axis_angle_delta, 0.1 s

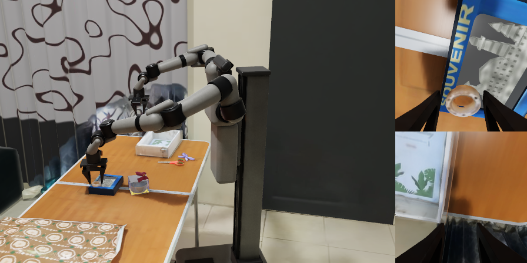R 387 -382 169, 0 1 -100, 99 -17 0, 34. L 593 119 43, -2 0 -100, -100 9 2, 45. Base. Camera 439 1741 838, -16 -93 -34, -99 17 0

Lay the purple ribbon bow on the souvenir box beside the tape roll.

right position: 0.0 0.0 0.0; rotation: 0.24 -0.05 0.97 0.1; gripper: 3.4
left position: 0.0 -0.2 0.0; rotation: -0.92 -0.27 -0.28 0.2; gripper: 4.6
base: 0.0 0.0 0.0
